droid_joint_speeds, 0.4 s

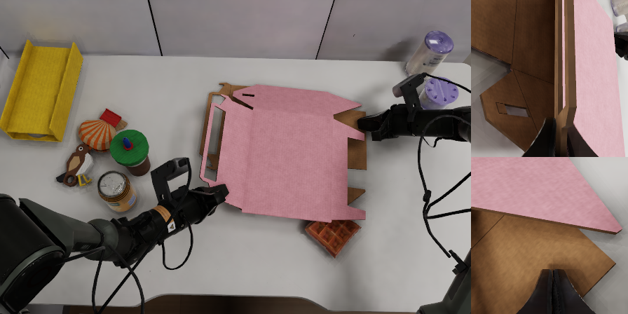R joints -22 140 -87 66 58 -98, 474 -301 15, 34 70 -63, 63 -67 -39, 0. L joints -42 107 -25 10 -51 -66, 275 28 101, 56 -68 -47, -7 -61 79, 3. Camera 10 5 863, 40 -1 -91, 0 -100 1

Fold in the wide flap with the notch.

[0.00, -0.01, 0.01, 0.00, 0.00, 0.00, 1.00, 0.01, 0.00, 0.00, 0.02, 0.00, 0.00, 1.00]
